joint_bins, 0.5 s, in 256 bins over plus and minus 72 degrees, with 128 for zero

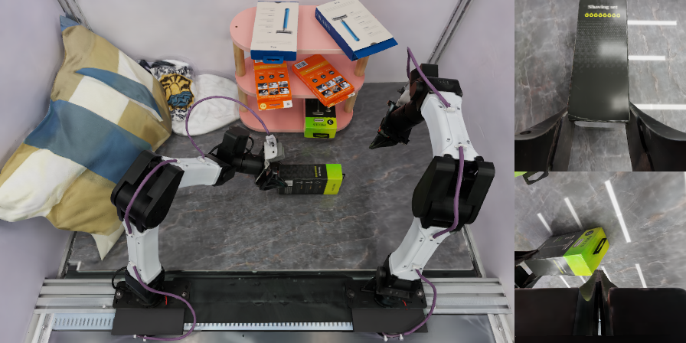R joints -10 105 98 -70 -19 18, 366 -299 174, 27 29 -92, -37 -85 -38, 0. L joints -33 113 61 18 49 27, 323 -51 77, 3 -93 -35, -100 -4 1, 49. Camera -175 -3 944, 51 3 -86, 0 -100 -3

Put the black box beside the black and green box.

128 128 128 128 128 128 0 120 106 129 108 93 138 103
